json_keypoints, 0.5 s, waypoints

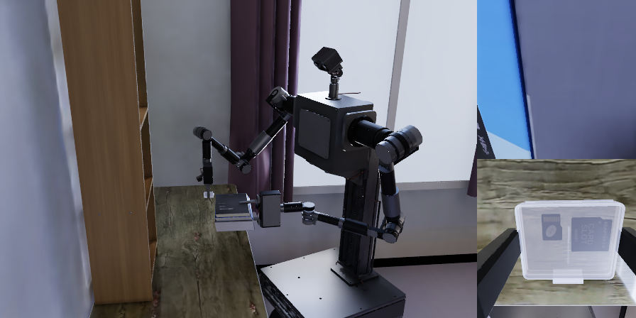R 525 -319 118, 0 0 -100, -35 -94 0, 52. L 486 -21 146, 95 -32 -1, 1 8 -100, 68. Base. Head -7 39. Camera 1243 1507 1006, -41 -85 -34, -90 43 0
{"right": {"points": [525.5, -319.1, 237.8, 537.4, -284.8, 117.9, 512.5, -352.4, 117.7]}, "left": {"points": [372.5, 17.5, 147.6, 486.8, -17.5, 102.5, 485.6, -24.1, 189.9]}, "base": [0.0, 0.0, 0.000], "head": [-0.119, 0.678]}

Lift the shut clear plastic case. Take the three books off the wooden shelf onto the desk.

{"right": {"points": [525.5, -319.1, 237.8, 536.4, -287.4, 117.8, 513.4, -349.8, 117.7]}, "left": {"points": [320.7, 15.4, 81.1, 432.8, -26.1, 55.4, 433.6, -26.7, 101.7]}, "head": [-0.119, 0.676]}
